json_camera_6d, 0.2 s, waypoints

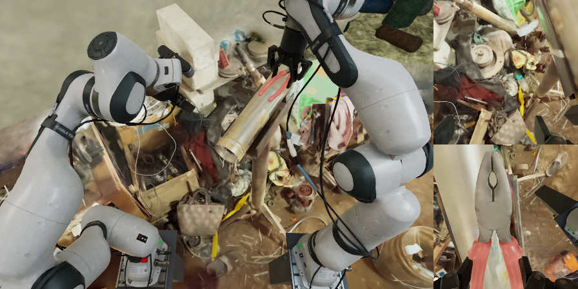R 211 -207 810, -9 67 73, 74 54 -40, 57. L -108 -138 808, 34 16 93, 71 61 -36, 88. Camera 1195, 0 -51 -86
{"right": {"position": [0.211, -0.207, 0.810], "rotation": [0.662, -0.506, 0.552, 0.743, 0.537, -0.399], "gripper": 0.057}, "left": {"position": [-0.108, -0.138, 0.808], "rotation": [0.622, -0.777, -0.093, 0.707, 0.609, -0.359], "gripper": 0.088}}

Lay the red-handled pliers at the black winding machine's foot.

{"right": {"position": [0.184, -0.204, 0.805], "rotation": [0.747, -0.419, 0.516, 0.650, 0.624, -0.434], "gripper": 0.017}, "left": {"position": [-0.068, -0.155, 0.783], "rotation": [0.703, -0.700, -0.123, 0.607, 0.681, -0.410], "gripper": 0.084}}
